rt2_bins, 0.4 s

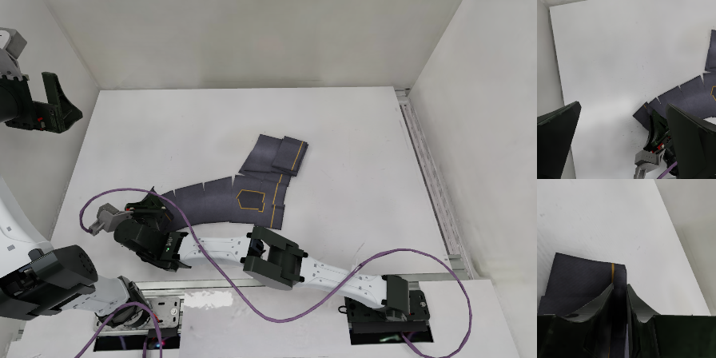R 296 312 61, 89 41 -20, 40 -49 78, 11. L 330 400 396, 83 -20 -51, -23 -97 2, 86. Camera -107 2 856, 50 -3 -87, -3 -100 1

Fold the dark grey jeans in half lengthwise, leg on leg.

0 127 129 128 128 128 128 255 128 128 128 128 128 128 2
